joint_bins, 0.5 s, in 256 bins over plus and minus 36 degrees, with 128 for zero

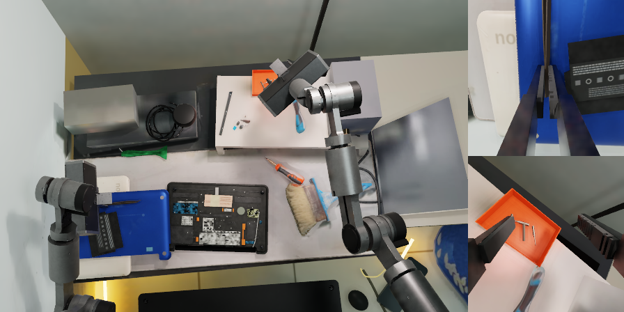R joints 155 -108 -76 -40 -18 68 -34, 680 -138 144, 58 9 -81, 55 -78 30, 64. L joints -105 -97 104 -112 -2 123 72, 389 324 60, 7 -11 -99, -100 -3 -6, 4. Camera 159 8 1310, 26 -1 -97, -7 -100 0

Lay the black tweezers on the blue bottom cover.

128 128 128 128 128 128 128 176 126 127 128 126 128 132 128 49
